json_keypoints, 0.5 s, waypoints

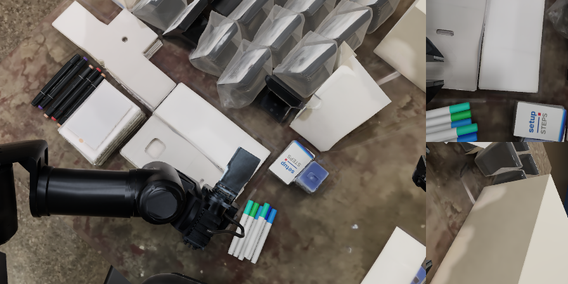R 457 -334 200, 78 20 -59, 25 -97 0, 107. L 244 38 77, 22 -4 -98, -24 -97 -1, 22. Camera 189 33 1093, 16 6 -99, 34 -94 0
{"right": {"points": [363.2, -358.3, 270.5, 441.0, -272.6, 199.8, 473.0, -395.1, 199.9]}, "left": {"points": [217.6, 43.0, 194.4, 238.5, 17.7, 77.0, 248.6, 58.6, 77.6]}}

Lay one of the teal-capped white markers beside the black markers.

{"left": {"points": [207.3, -58.9, 180.3, 210.9, -80.1, 60.4, 213.6, -38.2, 60.4]}}
